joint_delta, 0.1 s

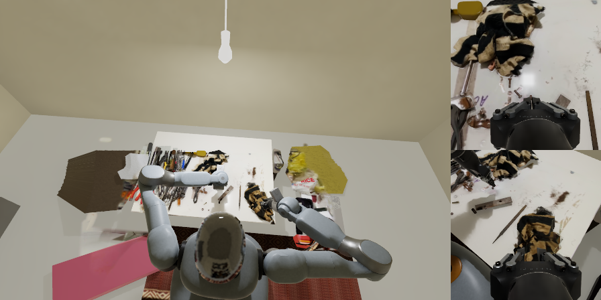R joints 43 6 -100 132 91 -41 17, 376 -210 135, 40 30 -87, 59 -81 0, 24. L joints -21 -63 80 -98 -147 7 -64, 510 50 44, 34 1 -94, 1 -100 -1, 4. Camera -120 -14 1376, 56 3 -83, 8 -100 1

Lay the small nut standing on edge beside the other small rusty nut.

R500500500500500500500501 L495524502430502463477496
